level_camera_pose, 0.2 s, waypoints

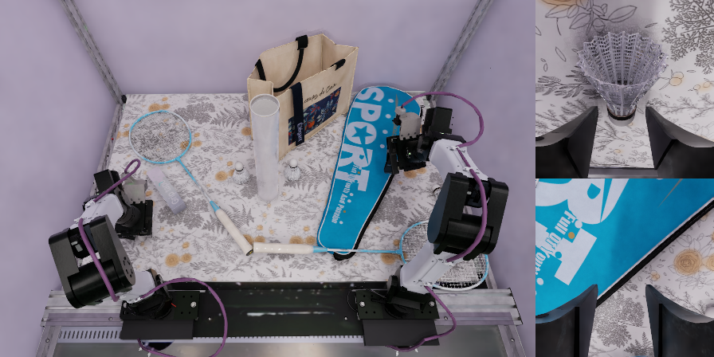R 361 864 558, -22 83 52, 96 9 26, 49. L -384 938 377, -2 97 25, 100 1 5, 47. Camera 961, -1 86 51, 100 2 0
R590716390478583552596509526049 L404735344498597525600501505047

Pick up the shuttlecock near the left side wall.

R610721382496599516598501518049 L404735344498597525600501505046
